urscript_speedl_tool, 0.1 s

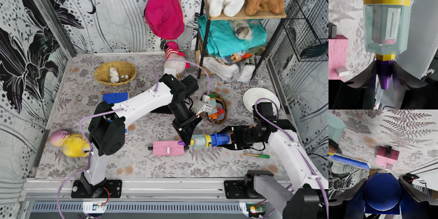R 202 750 289, -51 84 20, 7 27 -96, 42. L 65 709 273, 48 71 -52, 26 -68 -68, 21. Camera 852, -3 86 50, 100 3 0

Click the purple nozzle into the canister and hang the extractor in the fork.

speedl(in_tool([0.084, -0.005, 0.008, 0.01, 0.46, 0.05]), a=5) # right
rq_move(255) # right
speedl(in_tool([-0.101, 0.015, -0.023, 0.05, -0.39, -0.36]), a=5) # left
rq_move(255) # left
